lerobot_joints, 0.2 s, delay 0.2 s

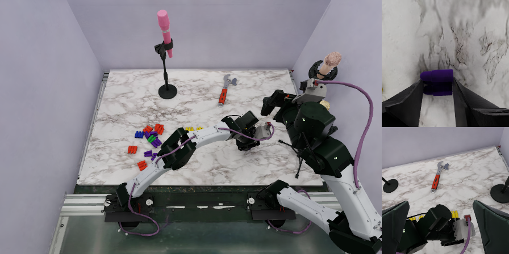R joints 33 45 73 -38 35 17, 242 -251 403, 99 -4 -15, -7 -98 -18, 87. L joints -61 146 125 -33 18 22, 261 -239 22, 1 -64 -77, -100 -1 0, 36. Camera -174 46 947, 51 -1 -86, -1 -100 0
{"right_j1.pos": 33.4, "right_j2.pos": 45.4, "right_j3.pos": 72.6, "right_j4.pos": -38.3, "right_j5.pos": 35.1, "right_j6.pos": 17.4, "right_grip.pos": 100, "left_j1.pos": -60.9, "left_j2.pos": 145.5, "left_j3.pos": 124.7, "left_j4.pos": -32.8, "left_j5.pos": 18.3, "left_j6.pos": 22.4, "left_grip.pos": 42}

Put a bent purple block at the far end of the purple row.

{"right_j1.pos": 33.4, "right_j2.pos": 45.4, "right_j3.pos": 72.6, "right_j4.pos": -38.3, "right_j5.pos": 35.1, "right_j6.pos": 17.4, "right_grip.pos": 100, "left_j1.pos": -60.9, "left_j2.pos": 145.5, "left_j3.pos": 124.7, "left_j4.pos": -32.8, "left_j5.pos": 18.3, "left_j6.pos": 22.4, "left_grip.pos": 60}
